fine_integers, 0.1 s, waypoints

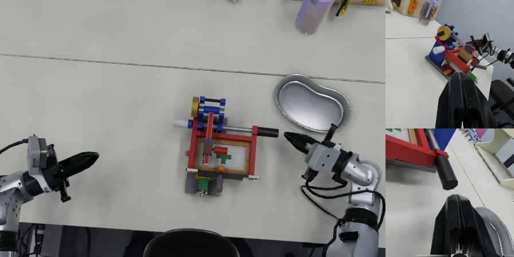R 319 -188 77, 51 83 -23, 80 -35 48, 0. L 239 201 141, 46 -89 -2, -76 -41 51, 0. Camera 68 2 925, 29 1 -96, 5 -100 0
31936,-18832,7670,-16089,-15677,-17238,0,23932,20065,14066,16531,-4732,11672,0

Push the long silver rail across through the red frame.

31976,-18834,7824,-16071,-15761,-17221,0,23999,20022,14082,16525,-4726,11649,0
